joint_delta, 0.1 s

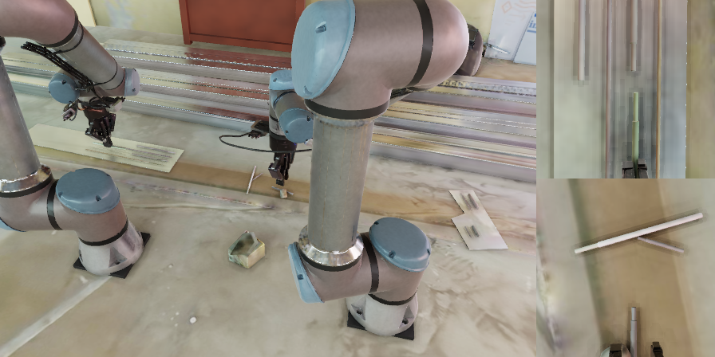R joints 115 -86 131 -135 -90 128, 318 -41 50, 0 0 -100, 97 -22 0, 24. L joints 104 -82 129 -136 -90 -71, 382 562 34, 0 0 -100, -100 7 0, 4. Camera -533 -204 795, 74 18 -65, 23 -97 0

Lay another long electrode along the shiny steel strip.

R510515492493500510488 L503510501490500503496
